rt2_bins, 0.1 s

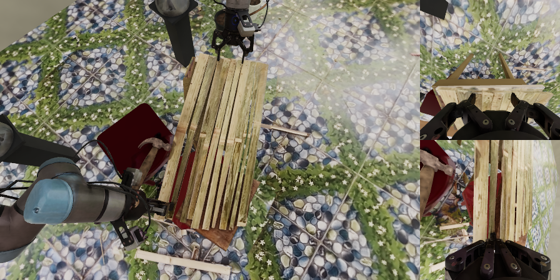R 632 -142 21, 45 29 -84, 71 46 54, 0. L 408 384 17, 28 -39 -88, 82 57 1, 88. Camera 702 -8 600, -21 18 -96, 72 69 -3

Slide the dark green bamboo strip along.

0 131 130 127 128 128 128 255 128 128 128 128 128 128 0
